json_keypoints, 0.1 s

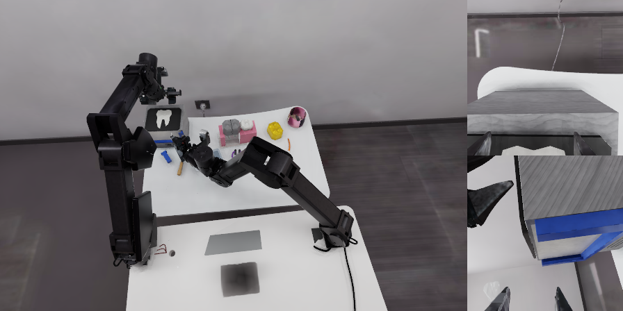R 379 196 132, 73 67 -9, -13 0 -99, 32. L 540 234 161, 34 -4 -94, -7 -100 1, 56. Camera -115 12 931, 46 -3 -89, -10 -100 -2
{"right": {"points": [291.1, 115.1, 143.3, 382.5, 195.9, 157.7, 375.8, 195.9, 106.1]}, "left": {"points": [499.3, 238.3, 274.1, 536.9, 195.8, 161.7, 542.5, 271.8, 160.7]}}

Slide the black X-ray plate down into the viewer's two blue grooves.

{"right": {"points": [291.2, 115.2, 143.2, 382.6, 196.0, 157.7, 375.8, 196.0, 106.0]}, "left": {"points": [500.0, 236.9, 273.7, 538.8, 195.6, 161.3, 544.7, 271.6, 161.3]}}
